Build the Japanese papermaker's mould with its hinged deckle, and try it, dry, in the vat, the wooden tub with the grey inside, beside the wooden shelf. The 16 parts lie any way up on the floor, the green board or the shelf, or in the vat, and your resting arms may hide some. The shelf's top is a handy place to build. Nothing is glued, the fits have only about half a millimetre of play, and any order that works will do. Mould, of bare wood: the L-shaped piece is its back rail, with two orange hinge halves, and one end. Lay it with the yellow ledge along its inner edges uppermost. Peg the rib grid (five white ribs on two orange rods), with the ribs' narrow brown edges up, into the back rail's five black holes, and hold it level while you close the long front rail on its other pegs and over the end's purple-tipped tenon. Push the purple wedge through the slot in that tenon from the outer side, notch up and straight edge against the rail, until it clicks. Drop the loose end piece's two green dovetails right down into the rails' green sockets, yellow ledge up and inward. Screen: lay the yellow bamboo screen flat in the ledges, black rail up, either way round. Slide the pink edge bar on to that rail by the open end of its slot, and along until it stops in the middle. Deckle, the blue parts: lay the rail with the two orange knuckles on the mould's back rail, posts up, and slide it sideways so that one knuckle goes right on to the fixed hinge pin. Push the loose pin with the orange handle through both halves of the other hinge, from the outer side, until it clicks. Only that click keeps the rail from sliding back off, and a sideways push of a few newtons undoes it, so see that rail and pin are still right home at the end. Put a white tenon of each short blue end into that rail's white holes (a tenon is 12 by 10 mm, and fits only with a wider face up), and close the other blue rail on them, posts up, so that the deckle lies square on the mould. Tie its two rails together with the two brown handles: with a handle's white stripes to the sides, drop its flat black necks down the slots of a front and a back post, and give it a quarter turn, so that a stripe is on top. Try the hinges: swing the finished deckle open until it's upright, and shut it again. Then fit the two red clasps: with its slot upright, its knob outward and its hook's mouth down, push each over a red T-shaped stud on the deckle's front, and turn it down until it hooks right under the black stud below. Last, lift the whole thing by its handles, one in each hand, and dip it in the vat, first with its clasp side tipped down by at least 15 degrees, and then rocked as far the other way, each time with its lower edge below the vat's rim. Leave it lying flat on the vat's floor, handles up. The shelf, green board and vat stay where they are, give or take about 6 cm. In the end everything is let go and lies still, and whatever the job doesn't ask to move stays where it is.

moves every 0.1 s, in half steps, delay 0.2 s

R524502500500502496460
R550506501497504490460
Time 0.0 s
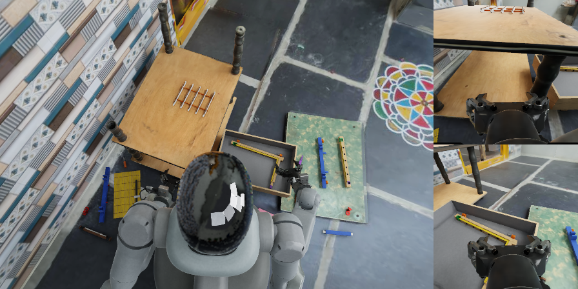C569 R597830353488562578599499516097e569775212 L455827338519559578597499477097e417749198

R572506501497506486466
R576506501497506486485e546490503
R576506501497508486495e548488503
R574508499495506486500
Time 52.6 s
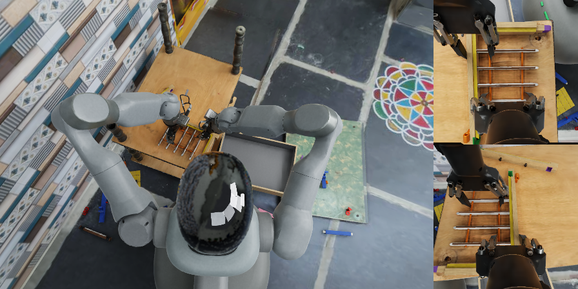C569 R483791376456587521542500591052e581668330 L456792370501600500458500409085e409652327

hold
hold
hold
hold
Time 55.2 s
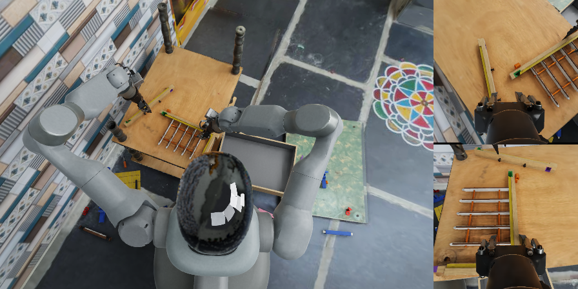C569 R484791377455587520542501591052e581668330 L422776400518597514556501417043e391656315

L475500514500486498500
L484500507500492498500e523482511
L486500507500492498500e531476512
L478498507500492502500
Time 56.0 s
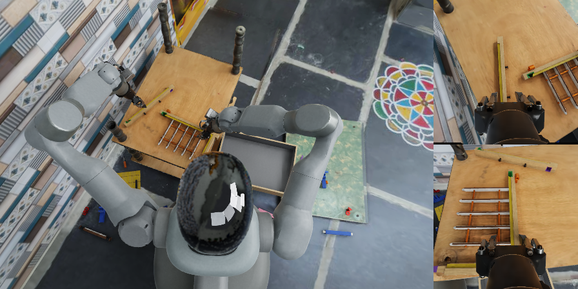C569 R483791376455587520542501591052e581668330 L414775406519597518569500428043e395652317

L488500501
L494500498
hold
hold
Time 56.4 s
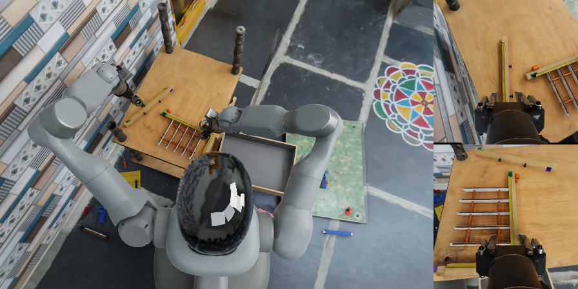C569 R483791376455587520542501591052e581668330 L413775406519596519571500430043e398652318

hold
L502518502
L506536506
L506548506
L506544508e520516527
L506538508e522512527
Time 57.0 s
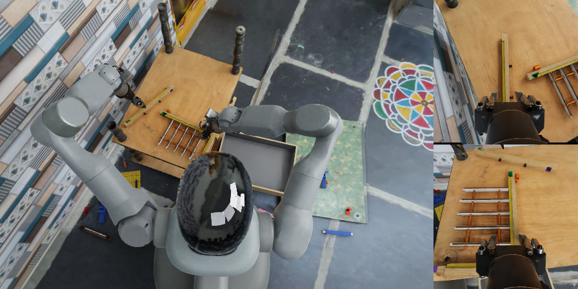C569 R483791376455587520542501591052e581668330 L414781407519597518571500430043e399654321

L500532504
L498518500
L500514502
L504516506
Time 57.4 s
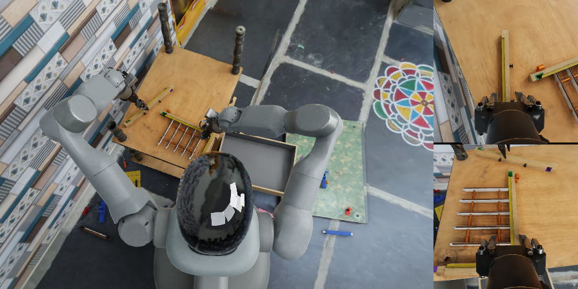C569 R483791376455587520542501591052e581668330 L415787408519597518571500430043e401656325

L502518504e515506513
L502514504e515504513
L498514502
L498516502
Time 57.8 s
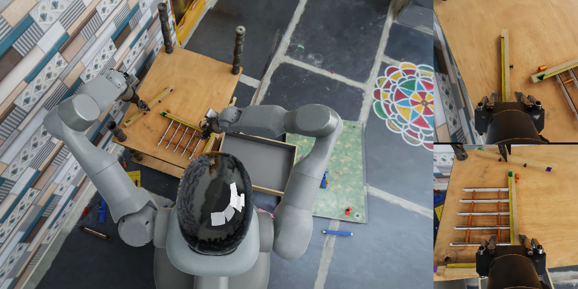C569 R483791376455587520542501591052e581668330 L416789409519596519571500430043e402658326

L500514502
L502508502500500502460
L502502502500500502460
L502502500500500500470
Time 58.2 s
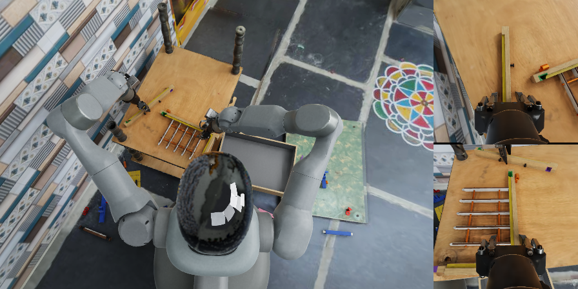C569 R483791376455587520542501591052e581668330 L415792409518597519571500430031e403659328

L500502498500500500482
L500502498500500500481
L500502498500500500481
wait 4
L502478498
L502454498
L514434499500510498490
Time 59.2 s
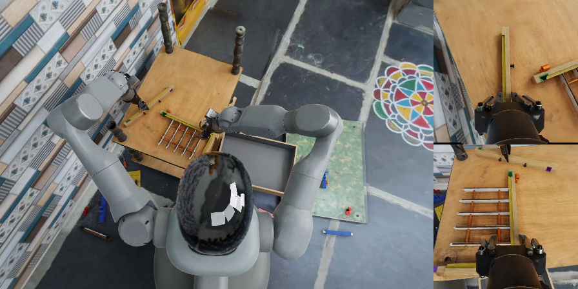C569 R483791376455587520542501591052e581668330 L416791409518597518571500430020e403657327

L526432494502520496490
L535444484502530494490
L538460474500534494490
L536470464500534494490
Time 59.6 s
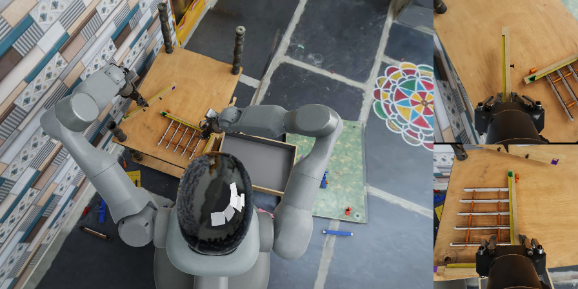C569 R483791376455587520542501591052e581668330 L420778407523596516561499421020e403652323

L531472458500534494490
L529470452500534494490
L531468450502536494490
L531466448504536494490
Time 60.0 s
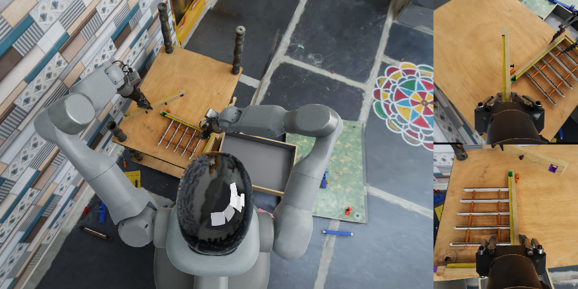C569 R483791376455587520542501591052e581668330 L427773398530595509538496408020e403647319

L531468446502534494490
L528468442502534494490e474486462
L526468440504534494490e469488460
L526466438503534492490
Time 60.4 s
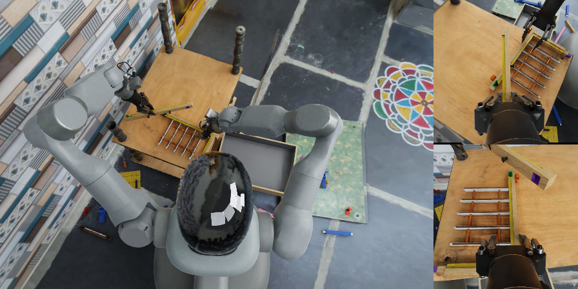C569 R483791376455587520542501591052e581668330 L432767387535594502513497401020e400643312

L522466436504534494490
L510480461502520496490
L509494455502518498490
L510504439502522502490
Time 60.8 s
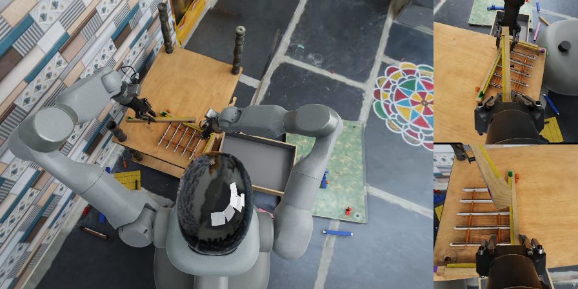C569 R483791376455587520542501591052e581668330 L437761376539592496491499400020e396641305

L516504435500522500490
L514518439500518502490e485498477
L510532439500514506490e487500481
L514538435501514508490
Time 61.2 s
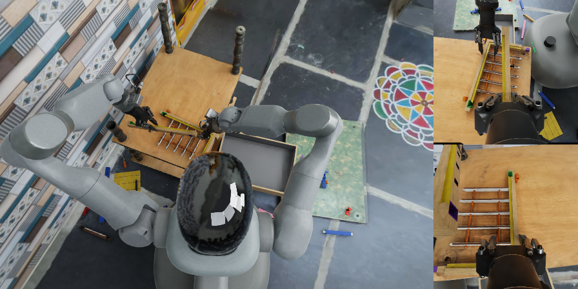C569 R483791376455587520542501591052e581668330 L438763364537592492476501403020e394639300

L514538439501514508490
L514542439501514508490
L512544439501512508490
L508524461500506504490
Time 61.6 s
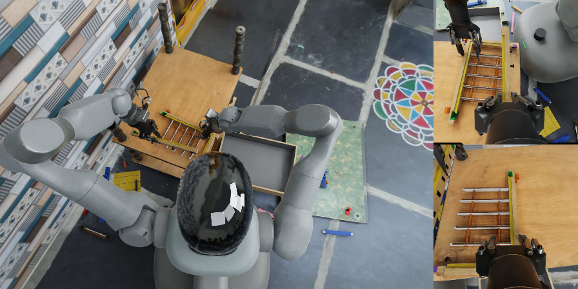C569 R483791376455587520542501591052e581668330 L441770354532594490467500405020e393639298

L504526464500506504490e494504498
L502534466505508508490
L507536457502508506490
L504530464500506506490
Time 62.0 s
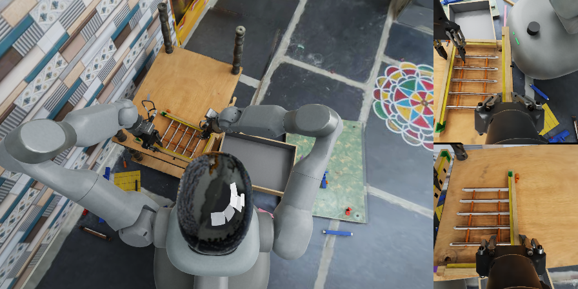C569 R483791376455587520542501591052e581668330 L442778345526596490461501408020e393639299

L501518478
L499518492
L498522502
L500520504
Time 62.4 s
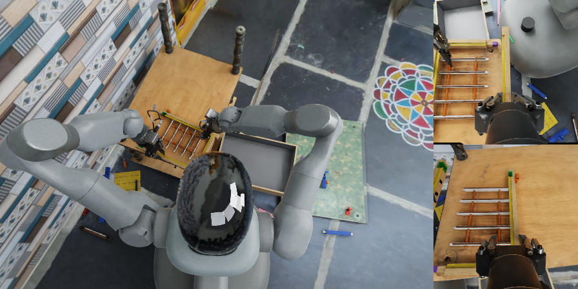C569 R483791376455587520542501591052e581668330 L443783340524596489458500409020e394639300

L499514508
L499514508
L499514508
L499514508e493514510
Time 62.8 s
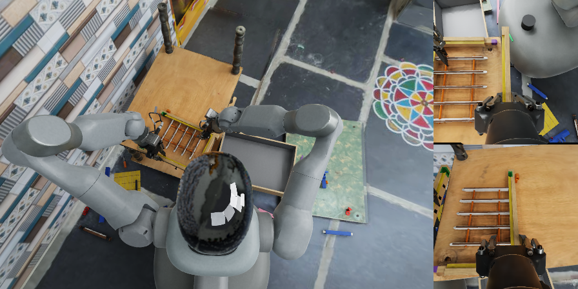C569 R483791376455587520542501591052e581668330 L443786340524596489458500409020e393641303

L497512508e492514506
L496506506
L496500506
L498500506
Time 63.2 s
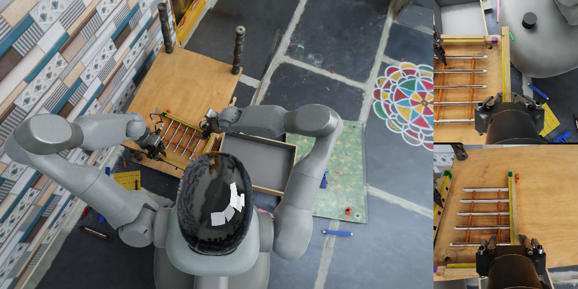C569 R483791376455587520542501591052e581668330 L443789340524596489458500409020e393643305

L498500506
L498500506
L496500506
L496500506
L498500504
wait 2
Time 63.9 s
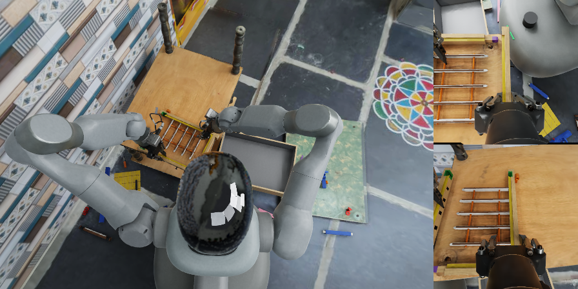C569 R483791376455587520542501591052e581668330 L443789340524597489458500409020e393643305

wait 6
L500504502500502500490
L502508506
L505510508
L505510510498502500490
L502506506
hold
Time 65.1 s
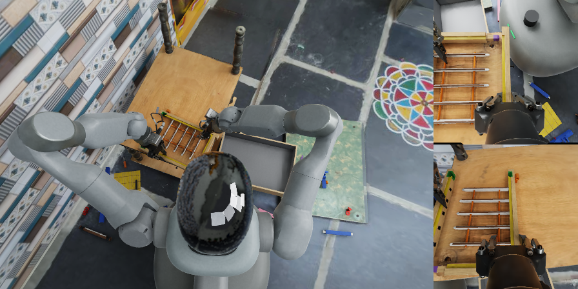C569 R483791376455587520542501591052e581668330 L444791342523597488458499409020e393644307

hold
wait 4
L502500500500498502490
L502500502
L504502504
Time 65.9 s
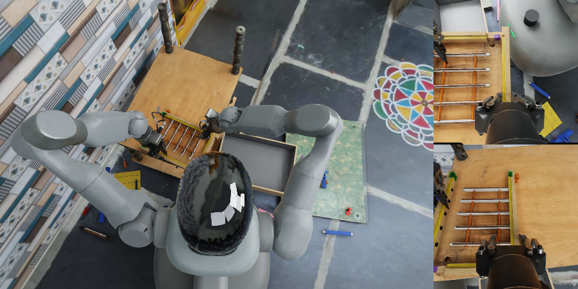C569 R483791376455587520542501591052e581668330 L444791342523597488458499409020e394645309

L504502506
L503500510
L503500510
L503500510
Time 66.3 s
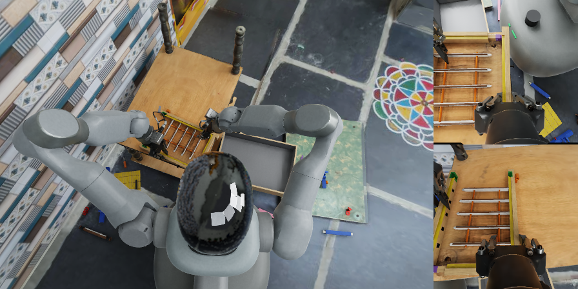C569 R483791376455587520542501591052e581668330 L445791343523597488458499409020e395645310

L505500514
L507500520
L509500521
L510498523
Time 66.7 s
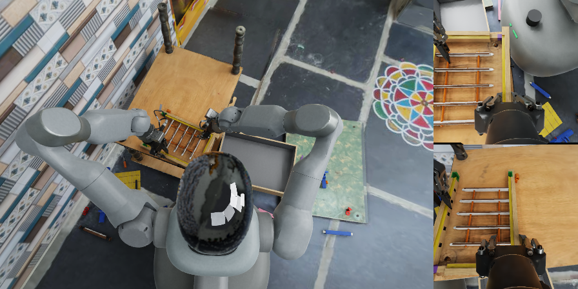C569 R484791377455587520542500591052e581668330 L445791345522597487458498409020e396645311

L507498520
L507500518
L507500514
L505500512
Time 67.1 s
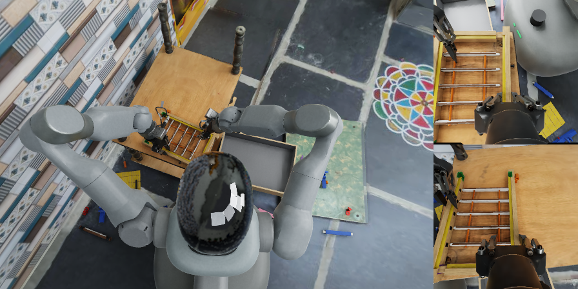C569 R484791376455587520542501591052e581668330 L447791348522597488458498409020e397646313

L505500510
L505500510
L505500512
L507498514
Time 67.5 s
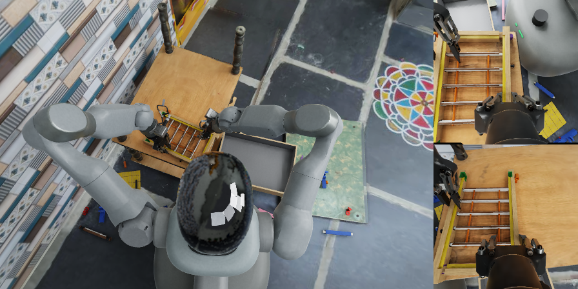C569 R484791377455587520542500591052e581668330 L448791350522597487458498409020e399646315

L507498516
L507500512
L507498514
L507498516
